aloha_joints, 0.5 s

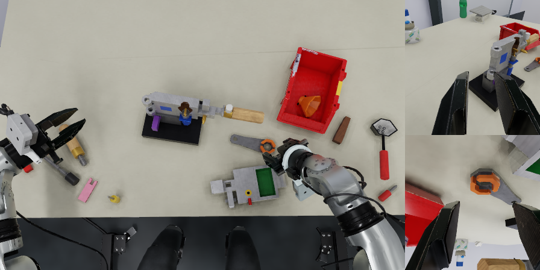R joints -50 -73 42 -4 -105 -57 -8, 324 -154 52, 40 28 -87, -57 82 0, 51. L joints -20 69 7 17 -58 12 -62, 322 247 183, 69 -72 -11, -72 -69 2, 24. Camera 137 -6 823, 26 2 -97, 8 -100 0
[-0.356, 1.206, 0.130, 0.299, -1.005, 0.209, -1.089, 0.29, -0.874, -1.272, 0.730, -0.073, -1.824, -0.995, -0.141, 0.62]

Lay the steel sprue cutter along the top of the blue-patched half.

[-0.356, 1.206, 0.130, 0.299, -1.005, 0.209, -1.089, 0.30, -0.865, -1.199, 0.762, -0.021, -1.875, -0.958, -0.128, 0.63]
